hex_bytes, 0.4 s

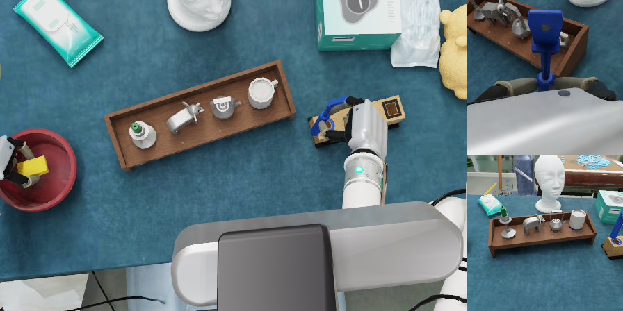R 173 944 218, -70 63 32, 56 21 80, 17, tips -6 78 129, -6 121 135, -13 89 82, -31 89 77, -50 95 73. L -403 1025 132, 48 87 -12, -34 31 89, 34, tips -6 65 130, -5 123 137, 6 83 82, 24 84 76, 43 90 74. Camera 1111, 0 99 15, 100 0 0

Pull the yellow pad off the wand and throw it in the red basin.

71590481376F83357FFFF8008008008008008008008008008008008008008008008008098157FD7F98086DE7FE7AB80C7FC84F80F800800800800800800800800800
